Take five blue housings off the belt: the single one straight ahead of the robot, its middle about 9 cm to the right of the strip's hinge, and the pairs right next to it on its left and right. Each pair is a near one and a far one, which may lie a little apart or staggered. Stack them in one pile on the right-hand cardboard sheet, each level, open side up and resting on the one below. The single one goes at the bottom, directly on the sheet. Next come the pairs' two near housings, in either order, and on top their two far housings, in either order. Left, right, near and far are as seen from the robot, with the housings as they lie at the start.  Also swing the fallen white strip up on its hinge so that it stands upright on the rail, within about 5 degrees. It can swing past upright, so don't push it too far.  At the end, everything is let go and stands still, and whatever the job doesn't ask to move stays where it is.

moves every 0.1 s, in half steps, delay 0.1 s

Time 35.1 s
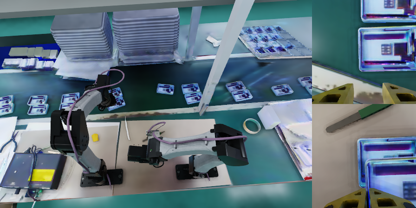C558 R494705311496592540600501507002 L427703378482591537591502541027

R515498505505502496499
R510498503
R506500500
hold
hold
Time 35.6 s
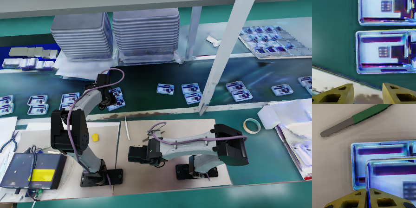C558 R496704312498591542600499506002 L428703379483591537591501540027

hold
hold
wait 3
R493504505 L493512503
R489508511 L486524508
R478518521 L474550515
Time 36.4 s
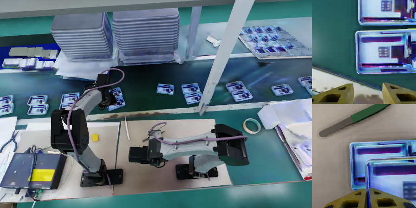C558 R496704312498591542600499506002 L428703379483591537591501541027

R469530531497498499499 L462570519
R469536529 L467578519
R470536522 L475576518
R477532511497496503499 L486558520
R483530505 L490546519
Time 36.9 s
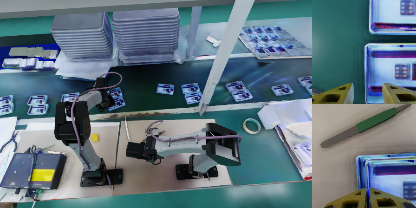C558 R493710316499590543600498506002 L422717383483592535591501542027

R487520501 L493530509
R489514500 L494520500
R490508502 L494512496
R492508501 L494512491
R494508500 L496512489
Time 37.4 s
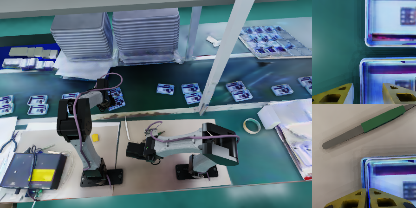C558 R492711317498590543600500506002 L422719386483591538591500541027

R496508500 L495514487
R496508500 L496512489
R496504500 L497508493
L499502496
L501502497
